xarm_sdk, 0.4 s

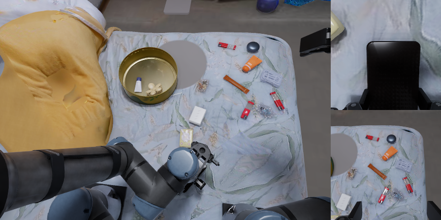R 371 -308 448, 50 1 -87, 2 -100 0, 88. L 153 -55 -2, 4 -8 -100, -60 -80 4, 67. Camera 52 -32 777, 43 12 -90, 12 -99 -7
right.set_servo_cartesian([371.3, -308.4, 447.9, -179.9, -29.7, 1.0])
right.set_gripper_position(850)
left.set_servo_cartesian([153.5, -55.0, -1.6, 177.8, -4.6, -37.0])
left.set_gripper_position(653)

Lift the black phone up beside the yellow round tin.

left.set_servo_cartesian([153.3, -54.0, 8.7, 178.2, -4.3, -37.0])
left.set_gripper_position(271)
